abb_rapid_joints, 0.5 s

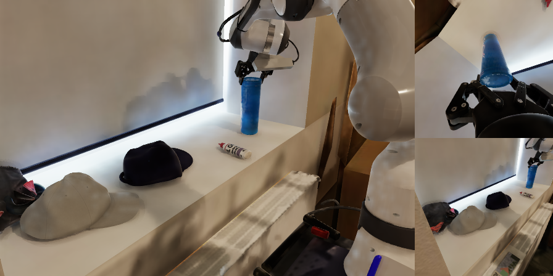R joints -28 45 -18 -80 27 153 -22, 639 -566 204, 42 -32 -85, 60 80 0, 80. Camera -60 630 497, 57 -74 -35, -80 -60 0
MoveAbsJ [-28.3,45.1,-17.7,-79.6,26.8,152.7,-22.3], vmax, fine, tool0;
g_MoveTo 79.6;

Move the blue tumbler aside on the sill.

MoveAbsJ [-15.9,37.9,-21.9,-87.6,21.3,153.5,-11.7], vmax, fine, tool0;
g_MoveTo 39.1;
